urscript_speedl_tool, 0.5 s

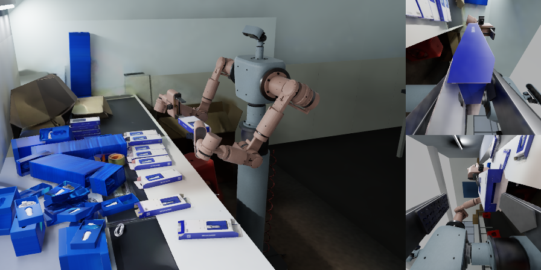R -105 552 1901, 41 -1 -91, 0 100 -1, 82. L -24 592 1704, -8 0 100, 0 -100 0, 29. Camera 874, 0 34 94, 100 0 0

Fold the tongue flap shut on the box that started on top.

speedl(in_tool([0.011, 0.017, 0.019, 0.00, 0.00, 0.00]), a=5) # right
rq_move(1) # right
speedl(in_tool([0.000, 0.000, 0.000, 0.00, 0.00, 0.00]), a=5) # left
rq_move(177) # left
